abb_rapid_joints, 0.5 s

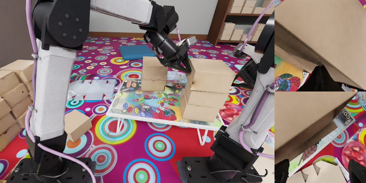R joints -52 75 61 -64 -38 -92, 236 -360 392, 59 25 -77, 63 -74 24, 72. L joints -45 113 98 -43 40 -1, 269 -188 406, -16 -75 -65, -78 -31 55, 0. Camera -183 11 623, 82 -3 -57, -2 -100 2
T_ROB_R: MoveAbsJ [-51.7,74.8,61.4,-64.0,-38.2,-92.0], vmax, fine, tool0;
T_ROB_R: g_MoveTo 71.9;
T_ROB_L: MoveAbsJ [-45.0,113.2,98.4,-42.5,40.0,-1.1], vmax, fine, tool0;
T_ROB_L: g_MoveTo 0.0;

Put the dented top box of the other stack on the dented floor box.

T_ROB_R: MoveAbsJ [-48.8,66.2,55.3,-66.3,-37.6,-88.0], vmax, fine, tool0;
T_ROB_R: g_MoveTo 72.6;
T_ROB_L: MoveAbsJ [-44.1,123.1,110.0,-47.3,41.4,1.0], vmax, fine, tool0;
